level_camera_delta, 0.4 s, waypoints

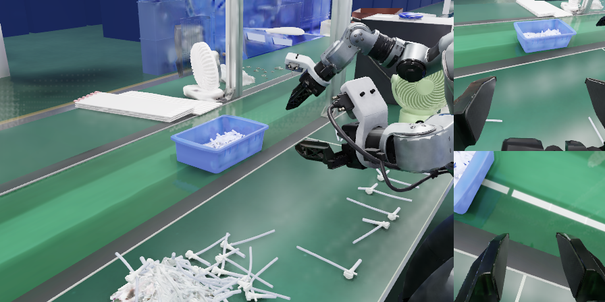R 160 332 1098, -61 75 25, 28 -9 95, 42. L 147 257 651, -50 26 82, 85 -4 53, 82. Camera 420, 0 39 92, 100 0 0

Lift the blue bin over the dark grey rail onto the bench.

R488496502499530524501 L500500500500500500500
